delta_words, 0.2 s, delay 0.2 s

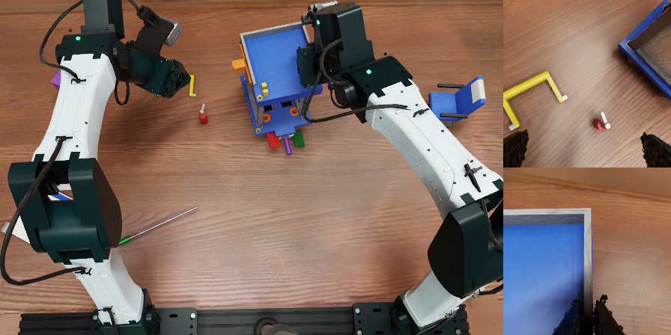R 116 684 460, -17 71 69, 97 1 23, 5. L -155 732 450, 45 81 38, 82 -19 -54, 67. Camera 899, 0 95 33, 100 0 0

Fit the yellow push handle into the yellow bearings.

R right 19 up 1 away 9 cw 11 close 5 L left 15 down 52 away 38 tipnear 11 ccw 18 tipleft 9 open 14
